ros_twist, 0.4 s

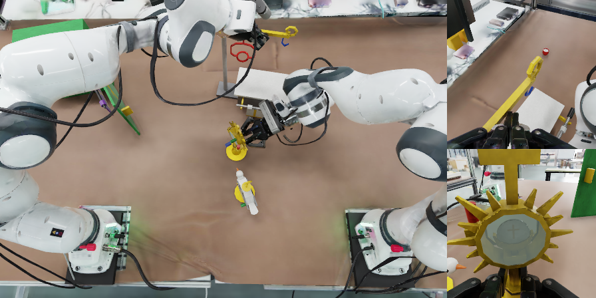R 308 -7 113, -33 87 -37, 93 36 0, 17. L 546 -83 377, 30 -63 -72, -90 -43 1, 0. Camera -38 26 1051, 32 2 -95, 0 -100 -2

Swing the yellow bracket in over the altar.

right_twist: {linear: {x: 0.000, y: 0.000, z: 0.000}, angular: {x: 0.00, y: 0.00, z: 0.00}}
right_gripper: {position: 0.000}
left_twist: {linear: {x: -0.001, y: -0.001, z: 0.003}, angular: {x: 0.00, y: 0.00, z: 0.00}}
left_gripper: {position: 0.000}
